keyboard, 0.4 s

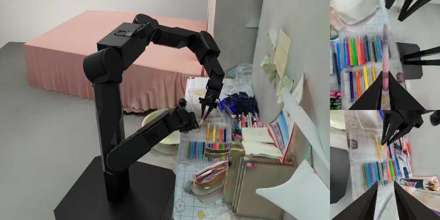R 131 904 1184, 57 70 43, 82 -50 -28, 34. L 187 935 1298, -32 81 -50, -93 -18 31, 11. Base. Camera 1067, 0 56 83, 100 0 0

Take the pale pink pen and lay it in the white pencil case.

R> d7 f12 w4 j1 L> s1 x11
